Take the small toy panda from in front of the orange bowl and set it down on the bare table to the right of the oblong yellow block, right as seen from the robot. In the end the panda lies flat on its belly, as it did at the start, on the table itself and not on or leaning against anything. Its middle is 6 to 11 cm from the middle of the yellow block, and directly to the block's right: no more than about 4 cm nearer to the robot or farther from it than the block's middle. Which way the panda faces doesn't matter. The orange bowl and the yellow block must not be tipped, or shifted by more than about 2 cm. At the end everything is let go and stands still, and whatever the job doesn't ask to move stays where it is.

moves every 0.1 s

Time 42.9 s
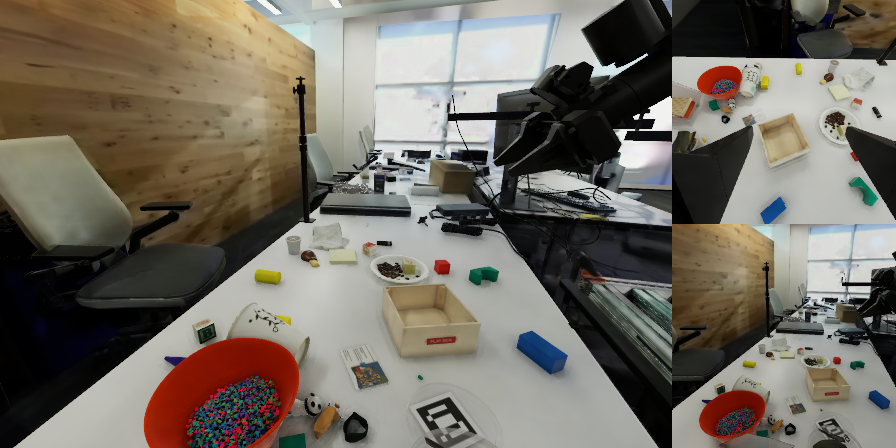C519 R563518358423560522527499596087

R497501500
R488503498500499500500
R476505497500497500500
R463509494499495499500
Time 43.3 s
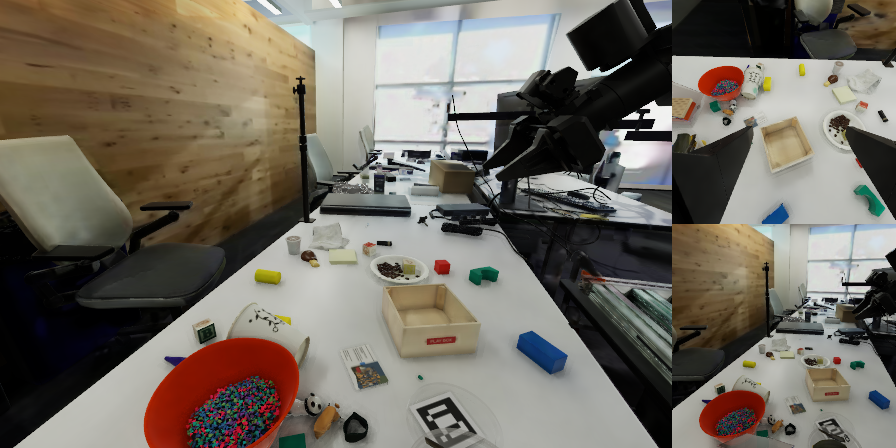C519 R557520357423561520525499597086

R454515491499494499500
R446522486499493498500
R440528483499493498500
R437533478499493499500
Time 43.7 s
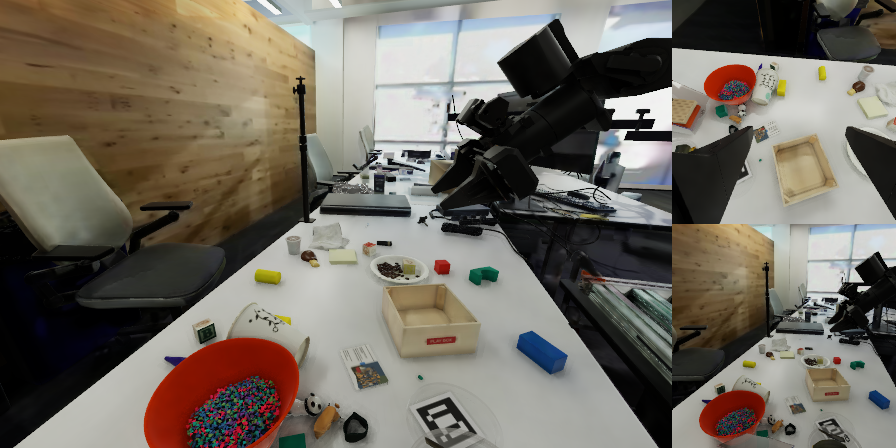C519 R535530351424563512515500599086

R437541472499492499500
R439548468500492498500
R443553465500492498500
R449556462499492498500
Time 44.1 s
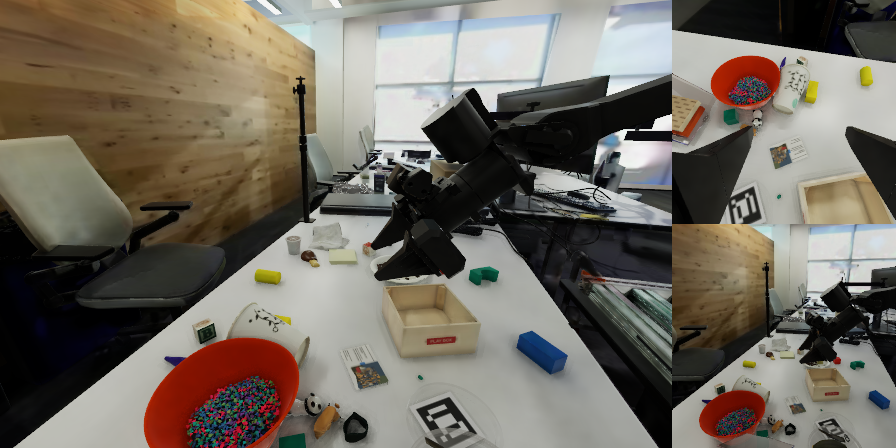C519 R511551338425566503504500600086

R456557462499492498500
R464555464500493499500
R472551467500494499500
R480543472500495499500
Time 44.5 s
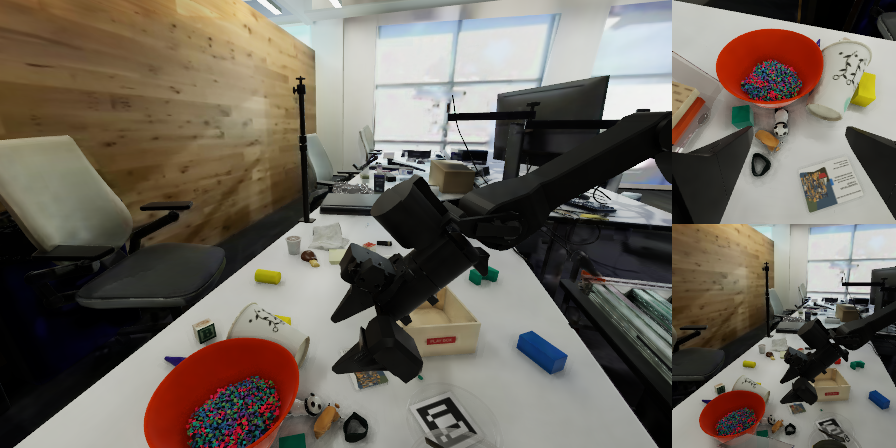C519 R498573323427568495494501600086

R486532479499496499500
R492518489
R497506496
hold
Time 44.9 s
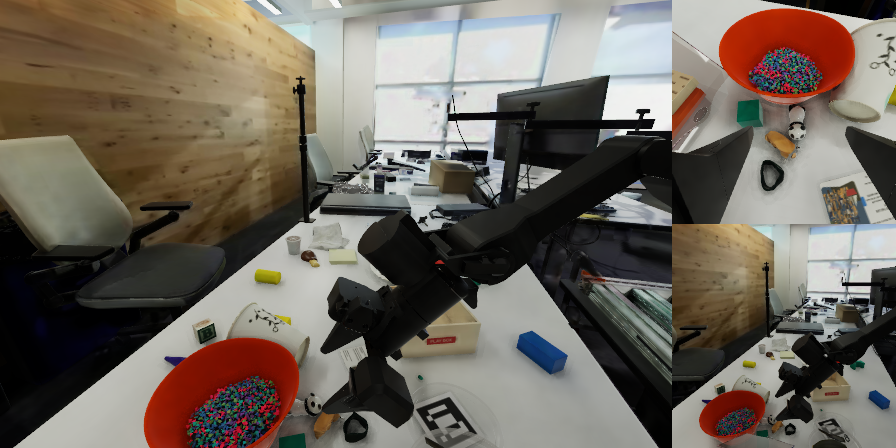C519 R496580319427568493492502600086

hold
hold
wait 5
R496505500500500500460
R492509499500500500460
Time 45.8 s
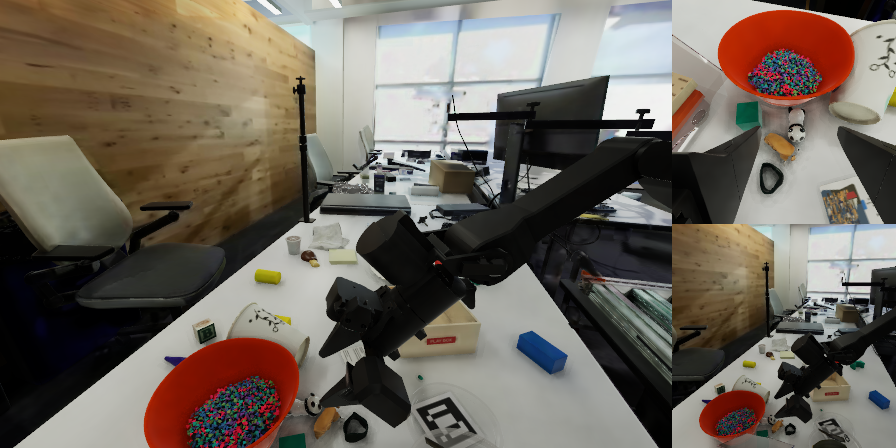C519 R495580319427568493492502600060

R491512499500500500469
R492512499501499500490
R491511499500499500507
R491510499
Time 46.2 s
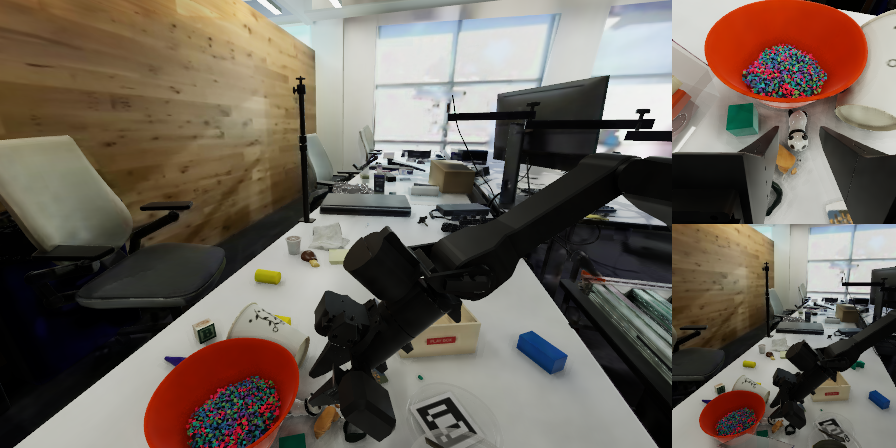C519 R491585319427568493491501600038

R491512500
R491512500
R492511500
R492510499
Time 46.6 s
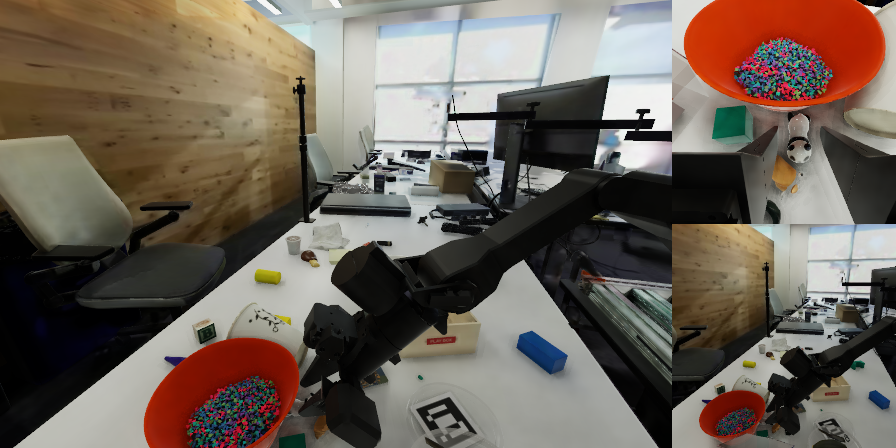C519 R488589319427568493491501600039

R492510499
R494509500
R495507500
R497505500
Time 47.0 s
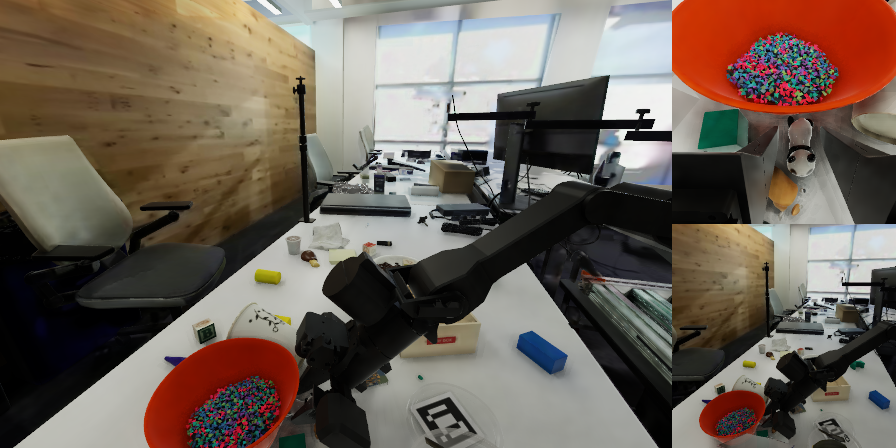C519 R485593319427568493491502600039

R498503499
R499502499500500500472
R500501499500500500472
R500501500500500500486
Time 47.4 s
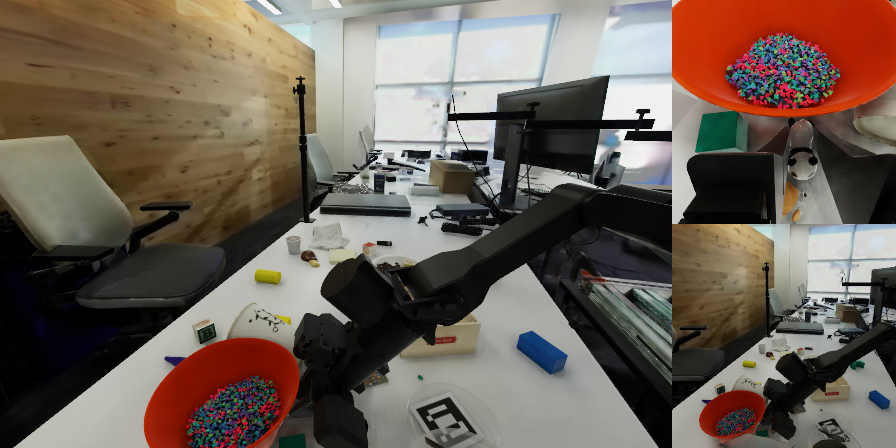C519 R485593319427568493491502600018

R501502500500499500493
R500501500500499500493
R500501500500500500493
R503494500
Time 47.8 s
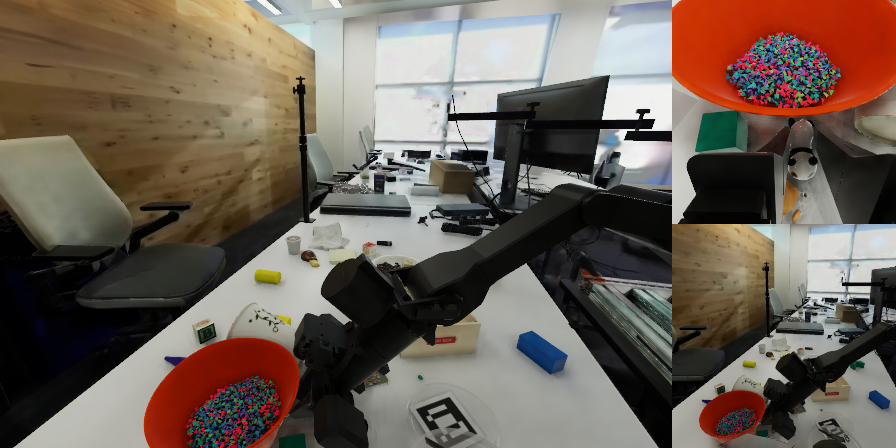C519 R485593319427568492491502600018

R505489500
R511480502
R517473502
R524467502
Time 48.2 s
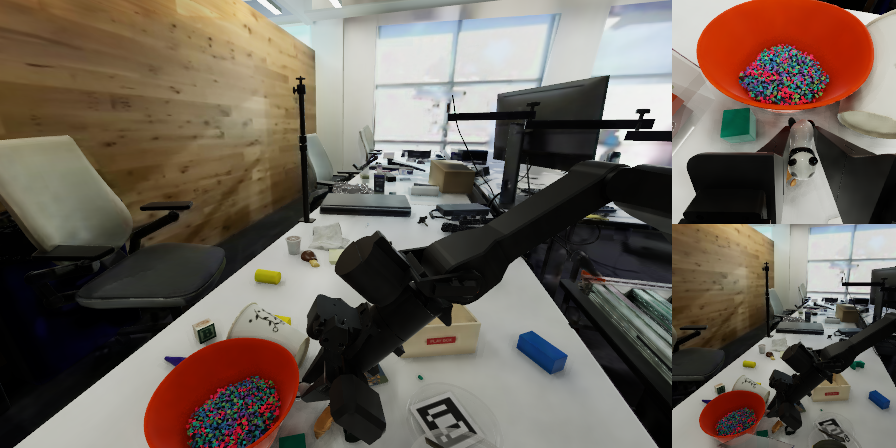C519 R490584319427568492491502600018

R529463502
R529464502
R528468502
R517483502
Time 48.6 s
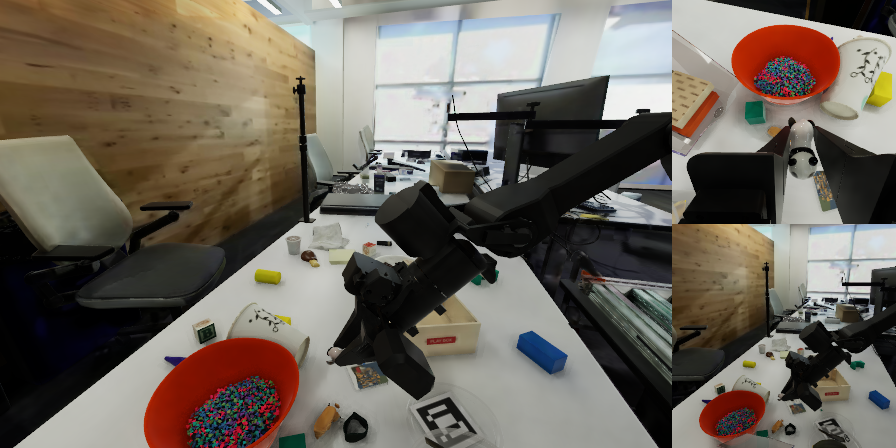C519 R501571320427568492491502600018

R506495500
hold
hold
hold
R495502507500501500490
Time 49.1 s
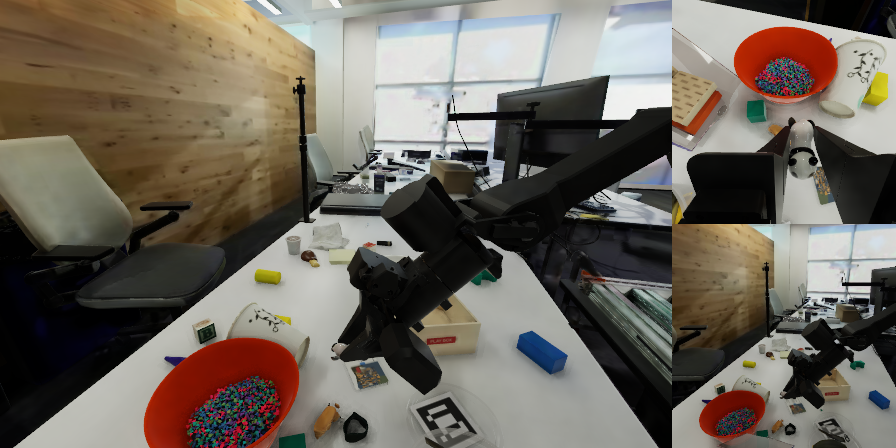C519 R501570320427568492491502600018

R481506525500505502490
R465510551500510504490
R456515574500514506490
R457521589500515507490
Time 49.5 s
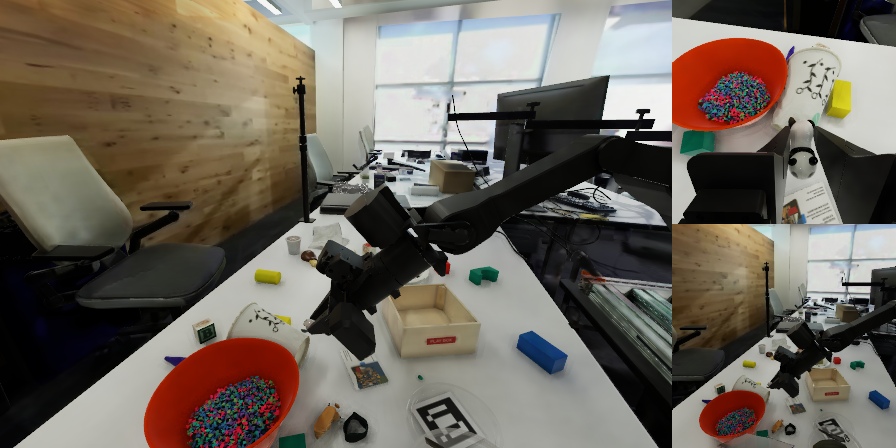C519 R488576342423563503505502600018

R465524596501516507490
R476525592501515506490
R486521576501512505490
R492513546501507503490
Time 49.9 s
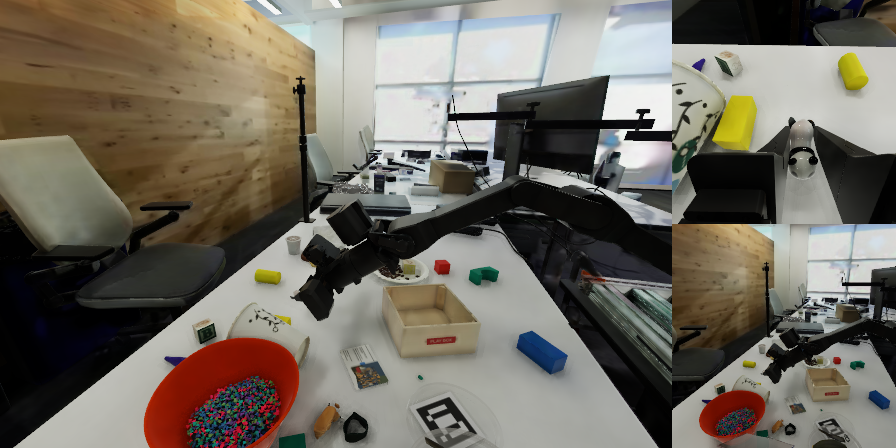C519 R479586376420558519524501597018

R497504518501503502490
R499500502
hold
hold
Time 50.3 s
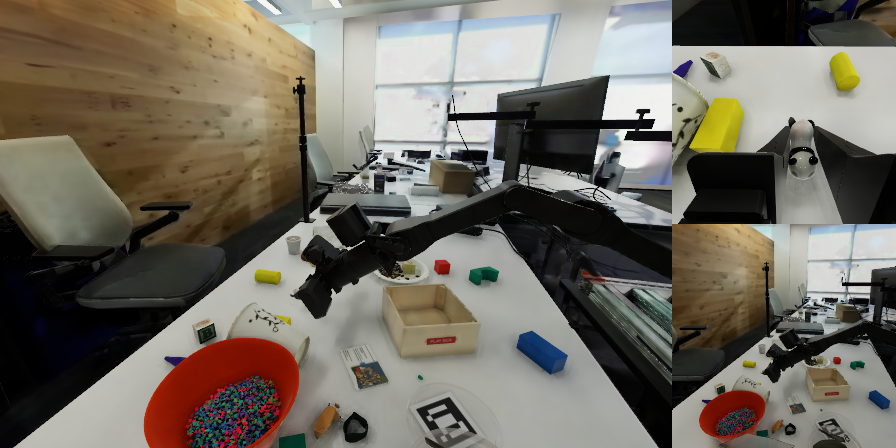C519 R479587378420557520525501597018

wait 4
R497506501
R494511501
R494513501500500500504
R496511501
